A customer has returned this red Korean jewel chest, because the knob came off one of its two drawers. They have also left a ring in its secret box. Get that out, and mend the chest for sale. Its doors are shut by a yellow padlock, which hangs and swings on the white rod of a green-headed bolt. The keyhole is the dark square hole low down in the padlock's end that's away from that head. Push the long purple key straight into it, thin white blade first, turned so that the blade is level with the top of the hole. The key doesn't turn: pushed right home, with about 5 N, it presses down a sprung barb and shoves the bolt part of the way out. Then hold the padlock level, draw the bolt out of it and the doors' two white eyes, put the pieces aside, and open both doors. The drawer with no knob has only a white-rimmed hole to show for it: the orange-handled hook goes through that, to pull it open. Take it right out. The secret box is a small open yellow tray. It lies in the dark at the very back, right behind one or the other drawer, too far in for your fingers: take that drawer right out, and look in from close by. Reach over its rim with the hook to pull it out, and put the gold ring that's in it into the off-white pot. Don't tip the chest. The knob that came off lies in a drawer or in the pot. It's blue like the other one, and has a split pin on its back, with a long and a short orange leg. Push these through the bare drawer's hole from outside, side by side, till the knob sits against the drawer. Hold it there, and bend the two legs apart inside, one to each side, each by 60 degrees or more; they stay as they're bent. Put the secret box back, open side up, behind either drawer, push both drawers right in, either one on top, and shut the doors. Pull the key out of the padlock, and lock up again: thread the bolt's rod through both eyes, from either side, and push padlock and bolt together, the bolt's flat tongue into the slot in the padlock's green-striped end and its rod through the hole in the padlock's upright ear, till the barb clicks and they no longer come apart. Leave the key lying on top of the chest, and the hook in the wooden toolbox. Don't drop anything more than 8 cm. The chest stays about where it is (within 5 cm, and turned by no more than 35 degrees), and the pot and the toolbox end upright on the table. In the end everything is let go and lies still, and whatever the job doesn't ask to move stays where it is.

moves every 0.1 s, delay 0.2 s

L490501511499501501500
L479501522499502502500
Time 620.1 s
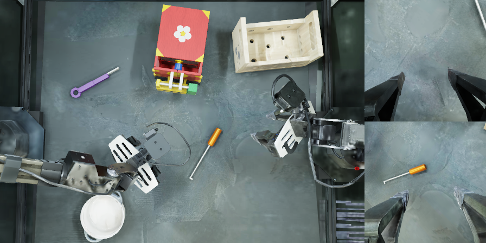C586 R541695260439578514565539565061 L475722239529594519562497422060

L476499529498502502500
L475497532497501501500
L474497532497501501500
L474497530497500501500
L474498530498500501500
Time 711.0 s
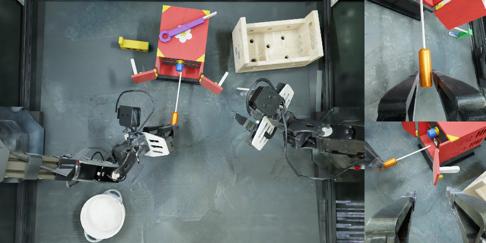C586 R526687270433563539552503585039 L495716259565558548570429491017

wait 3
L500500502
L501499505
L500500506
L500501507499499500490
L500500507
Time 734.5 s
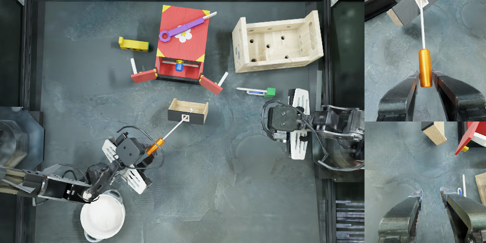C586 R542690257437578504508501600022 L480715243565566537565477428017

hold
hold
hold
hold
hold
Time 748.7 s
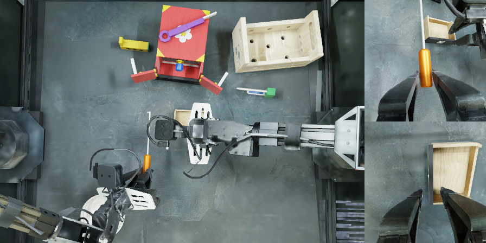C586 R503724252485599499506502600022 L478707233542569559587450496017

R505518500 L482482524501498487490
R505514500 L482482525501498487490
R506510500 L481483525501498488490
R506509500 L482484524502498489490
R506509500 L487491517502498493490
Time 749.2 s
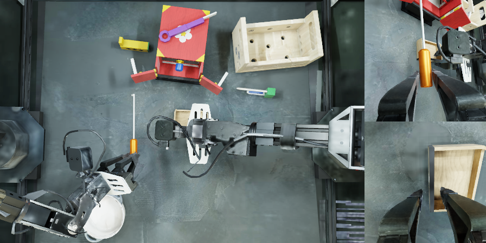C586 R503727252485599499506502600022 L470695244554557561572430502017

R505508500 L489494515502498495490
R505508500 L489495514502499495490
R504506500 L489495514502499495490
R503504500 L491496513502499496490
R502502500 L492498511502499498490
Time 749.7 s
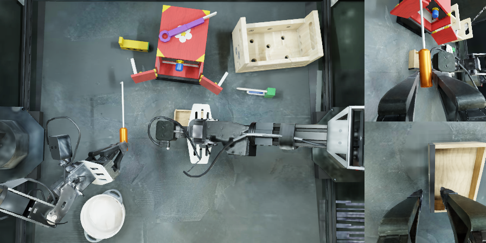C586 R504729252486599499506502600022 L466690249559551563563422504017

L493499510502499499490
L493500510502499499490
L494500510502499499490
L494500510502499499490
L494501509
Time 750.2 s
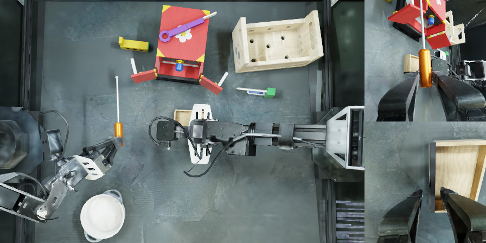C586 R504729252487599499506502600022 L464687251562547563558418505017

L495503508
L496505507
L497505506
L497505506
L497505506
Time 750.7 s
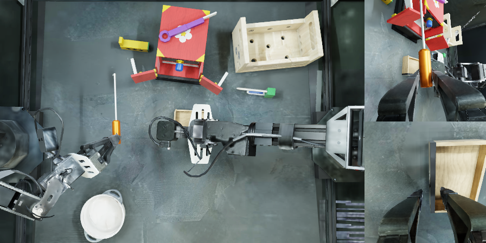C586 R504729252487599499506502600022 L463685253563546563556417505017

L498505504
L499503503
L499503501
hold
hold
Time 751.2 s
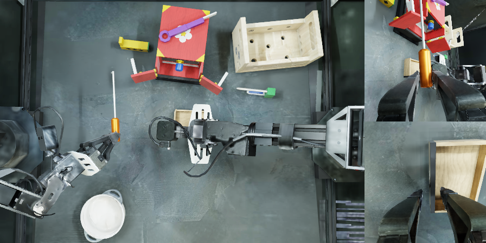C586 R504729252487599499506502600022 L462686254561546564557418504017

hold
hold
R500500500500500500478
R500500500500500500478
R500500500500500500490
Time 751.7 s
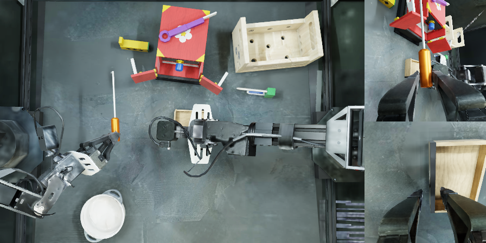C586 R504729252487599499506502600010 L462687254561546564557418504017

R500500500500500500495
R500500500500500500495
R500500500500500500495
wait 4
R498491495500503500495
R495482491500506500495
R490480483501512500495
R484480475501515502495
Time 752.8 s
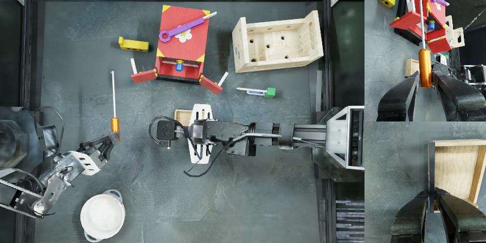C586 R505729252488599499508502600005 L462687254561546564557418504017

R480485468501517503495
R480490466501518503495
R480494467501519502495
R481495467500519501495
R481496467500519501495
